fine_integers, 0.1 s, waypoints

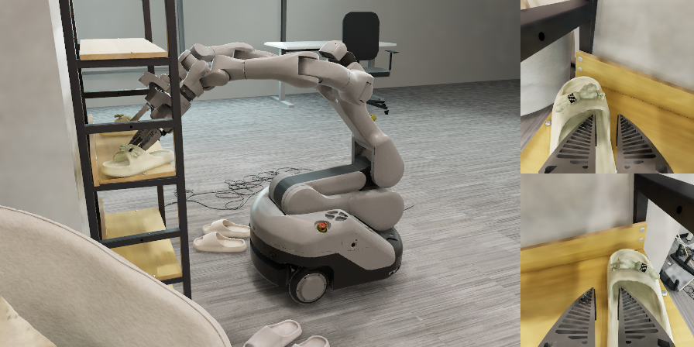R 799 -173 737, 73 1 -68, -12 -98 -15, 39. L 820 184 734, 73 5 -68, 27 -94 22, 36. Base. Head 0 43. Camera 914 1666 1174, -32 -88 -34, -94 34 0
79868,-17298,73680,-27922,2555,-12102,3890,82002,18383,73418,27467,5165,12187,3589,0,0,0,-5,7584

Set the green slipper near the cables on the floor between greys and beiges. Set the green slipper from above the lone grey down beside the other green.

80136,-17406,73548,-28001,2488,-12099,0,82168,18409,73185,27531,5182,12173,0,-49,-22,-9,-2,7582
